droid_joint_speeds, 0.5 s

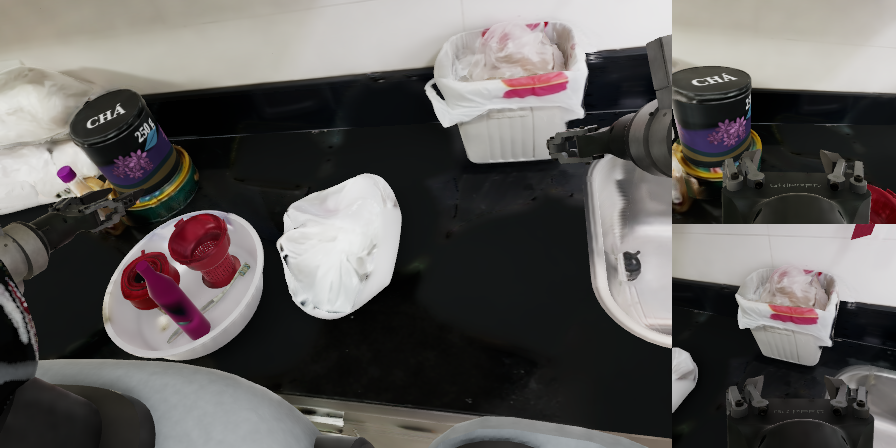R joints -110 6 74 121 96 -40 11, 503 -335 193, 74 26 -62, 27 -96 -7, 74. L joints 104 -37 -68 -127 -69 37 -3, 496 354 184, 90 -21 -39, -20 -98 7, 73. Camera -47 -222 700, 62 28 -73, 13 -96 -26

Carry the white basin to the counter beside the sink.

[0.00, -0.26, -0.06, 0.33, 0.61, 0.29, 0.67, 0.44, 0.32, 0.09, -0.27, -0.08, -0.31, 0.02, -0.16, 0.45]
